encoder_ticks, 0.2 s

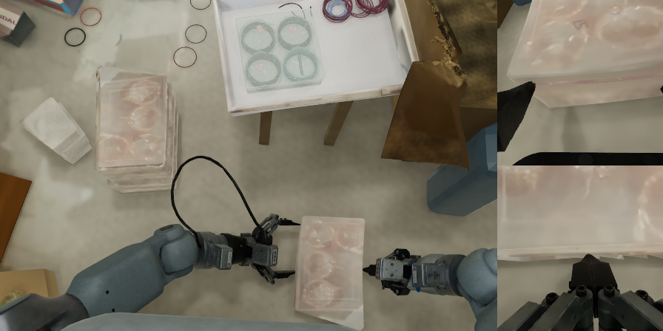R joints -77 50 15 78 -23 18 -51, 252 -255 30, 11 53 -84, 99 0 14, 0. L joints 52 -70 30 -55 13 -29 20, 292 -111 32, 14 -88 -46, -95 1 -31, 101. Camera 104 -8 1197, 30 2 -95, 5 -100 0
1169,2612,2215,2935,1781,2257,1470,0,2639,1247,2388,1421,2197,1713,2275,101

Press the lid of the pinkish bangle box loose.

1169,2614,2215,2935,1786,2263,1470,1,2651,1253,2392,1401,2225,1706,2239,101
